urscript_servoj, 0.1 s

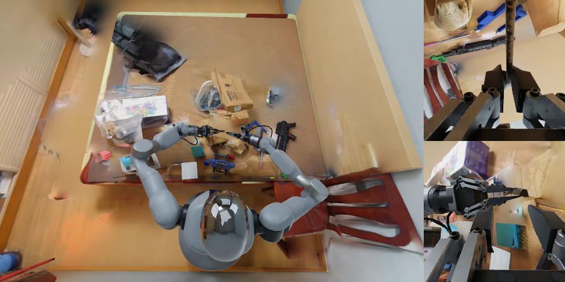R joints -19 38 -34 91 112 -31 -2, 537 -50 270, 37 79 -49, 22 -59 -78, 40. L joints -11 -54 85 -66 129 27 -27, 568 17 208, 23 -87 -44, 95 9 31, 12. Camera 68 44 1454, 32 2 -95, 8 -100 1
servoj([-0.3368, 0.6585, -0.5884, 1.5950, 1.9561, -0.5333, -0.0374]) # right
rq_move(152) # right
servoj([-0.2000, -0.9495, 1.4891, -1.1514, 2.2547, 0.4675, -0.4661]) # left
rq_move(224) # left

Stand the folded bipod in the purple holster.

servoj([-0.2780, 0.6419, -0.6714, 1.5959, 1.9857, -0.4980, -0.0550]) # right
servoj([-0.1749, -0.9408, 1.4241, -1.1229, 2.2973, 0.5629, -0.5333]) # left
rq_move(255) # left
